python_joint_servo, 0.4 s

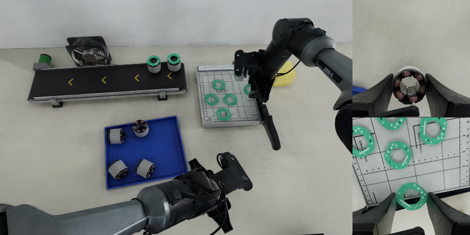R joints 6 127 -104 5 67 -76, 460 -237 48, 5 5 -100, 98 -17 4, 42. L joints -68 113 -67 1 29 0, 165 -89 22, 12 -30 -95, -92 -39 1, 43. Camera 89 9 589, 46 -2 -89, -4 -100 0
right.servo_j([0.110, 2.224, -1.809, 0.079, 1.166, -1.321])
right.gripper.move(0.042)
left.servo_j([-1.188, 1.970, -1.165, 0.010, 0.513, -0.005])
left.gripper.move(0.043)

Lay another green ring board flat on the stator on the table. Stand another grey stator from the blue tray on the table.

right.gripper.move(0.036)
left.servo_j([-1.214, 2.047, -1.159, 0.012, 0.431, -0.007])
left.gripper.move(0.037)
